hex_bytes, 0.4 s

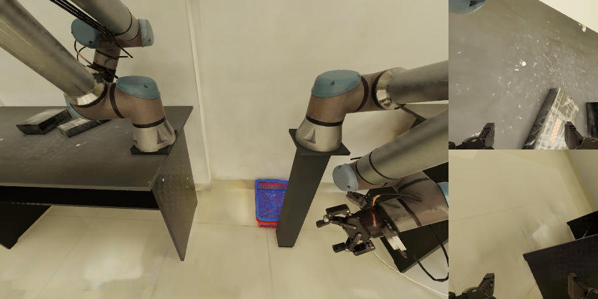R 293 556 285, -77 64 4, -55 -69 47, 87. L -549 280 713, -47 86 -22, -88 -48 0, 84. Camera 1115, -2 59 81, 100 3 0

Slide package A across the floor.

8008008008008008000057F67F77FE8157F97F70A0
